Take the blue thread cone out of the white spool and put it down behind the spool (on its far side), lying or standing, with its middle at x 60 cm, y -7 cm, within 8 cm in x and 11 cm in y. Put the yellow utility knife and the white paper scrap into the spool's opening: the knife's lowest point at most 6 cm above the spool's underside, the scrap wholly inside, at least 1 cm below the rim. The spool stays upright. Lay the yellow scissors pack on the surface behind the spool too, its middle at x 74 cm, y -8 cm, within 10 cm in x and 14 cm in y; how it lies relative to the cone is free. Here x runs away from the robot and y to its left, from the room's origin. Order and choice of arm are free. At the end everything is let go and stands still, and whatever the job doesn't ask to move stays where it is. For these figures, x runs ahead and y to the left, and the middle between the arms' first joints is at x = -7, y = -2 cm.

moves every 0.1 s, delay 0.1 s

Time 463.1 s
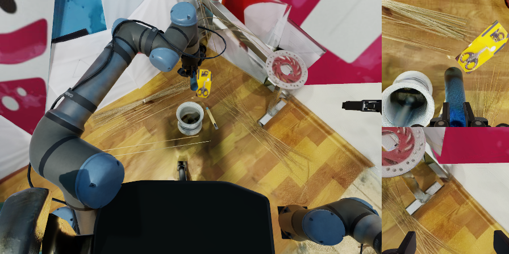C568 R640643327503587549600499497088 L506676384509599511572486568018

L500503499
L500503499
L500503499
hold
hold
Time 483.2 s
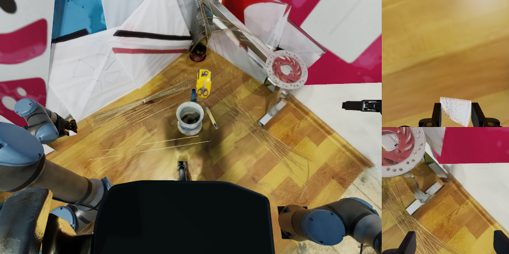C568 R640643327503587549600499497088 L340747343500600500408500462036

L500500500500500500492
L500500500500500500492
L500500500500499500492
hold
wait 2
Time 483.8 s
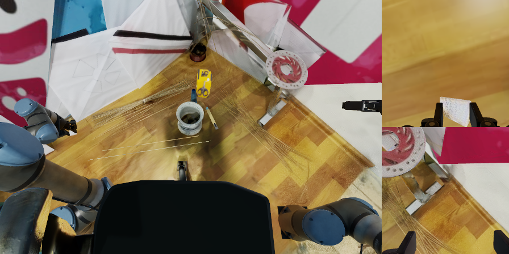C568 R640643327503587549600499497088 L340747343500600500408500461034

hold
L500494500
L500488500
L500482500
L499481501
L499486501
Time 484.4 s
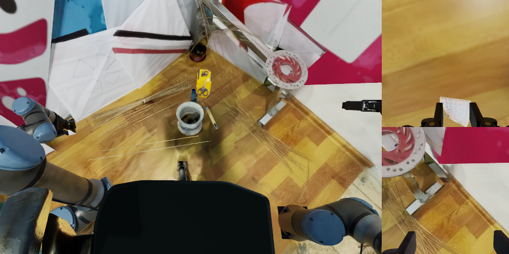C568 R640643327503587549600499497088 L340743343500600500408500461034

L499493501
L499498501
L499498501
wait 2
L508496505500503500490
L532487513500510500490
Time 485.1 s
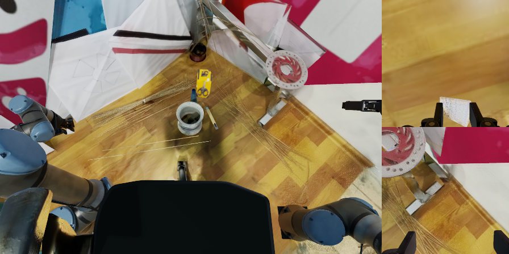C568 R640643327503587549600499497088 L340741343500600500408500461034

L566475523500519500490
L598463526500527500490
L617457521500531500490
L624455509500533500490
